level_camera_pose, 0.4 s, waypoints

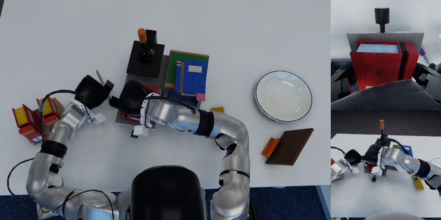R -79 727 284, 4 98 21, -98 0 18, 83, tips -18 33 130, -21 130 128, -49 43 59. L -217 806 364, -16 87 46, 78 -18 59, 29, tips 7 63 126, 9 100 133, 46 40 57. Camera 849, 0 93 36, 100 0 0
R480682321504598521402500518083t500500500i500500500m500500500 L446701341484587546578482559029t500500500i500500500m500500500

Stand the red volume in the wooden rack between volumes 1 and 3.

R483672317489598514401488504040t500499500i500501500 L446701341484587546578482559034t500501500
